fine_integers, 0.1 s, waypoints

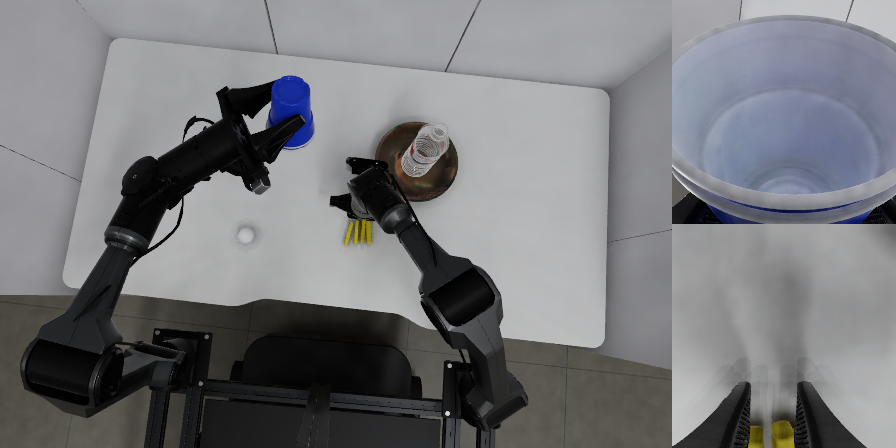R 346 -42 21, 0 0 -100, -1 -100 0, 18. L 400 93 433, 55 -81 23, 84 51 -21, 55. Camera 155 -1 1017, 16 2 -99, 11 -99 0
34608,-4181,2120,31381,-203,-67,1750,39952,9335,43330,5257,13132,-9992,5537

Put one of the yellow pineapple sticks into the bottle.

32523,-4635,961,31216,-107,-281,1611,39953,9294,43292,5240,13071,-9983,5388
